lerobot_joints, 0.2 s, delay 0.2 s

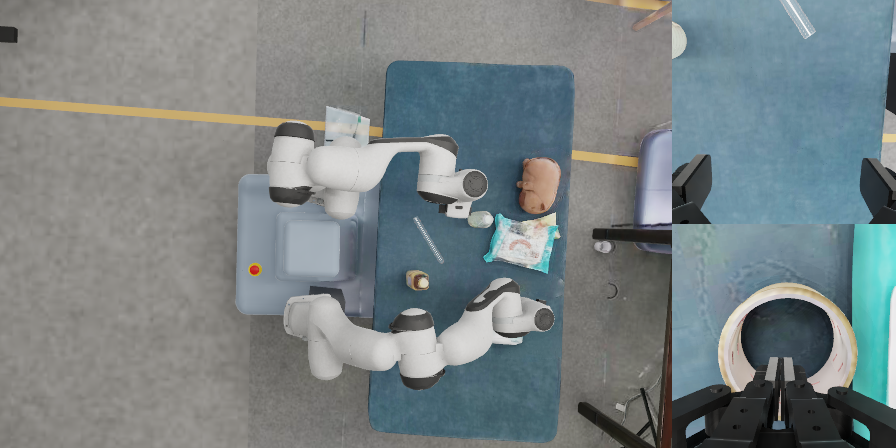R joints 8 35 4 -101 -3 134 -26, 641 -113 73, -2 0 -100, -8 -100 1, 2. L joints 1 -41 -1 -153 0 112 44, 329 251 303, 0 1 -100, -100 -2 0, 85. Camera -56 107 2014, 3 0 -100, 99 11 3
{"right_j1.pos": 7.7, "right_j2.pos": 34.9, "right_j3.pos": 4.4, "right_j4.pos": -101.1, "right_j5.pos": -3.5, "right_j6.pos": 134.2, "right_j7.pos": -26.0, "right_grip.pos": 2, "left_j1.pos": 0.5, "left_j2.pos": -41.0, "left_j3.pos": -1.1, "left_j4.pos": -153.1, "left_j5.pos": -0.2, "left_j6.pos": 112.0, "left_j7.pos": 43.9, "left_grip.pos": 100}

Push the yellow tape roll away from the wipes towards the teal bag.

{"right_j1.pos": 10.4, "right_j2.pos": 40.0, "right_j3.pos": 4.7, "right_j4.pos": -97.2, "right_j5.pos": -4.5, "right_j6.pos": 136.8, "right_j7.pos": -22.4, "right_grip.pos": 0, "left_j1.pos": 0.5, "left_j2.pos": -41.0, "left_j3.pos": -1.1, "left_j4.pos": -153.1, "left_j5.pos": -0.2, "left_j6.pos": 112.0, "left_j7.pos": 43.9, "left_grip.pos": 100}
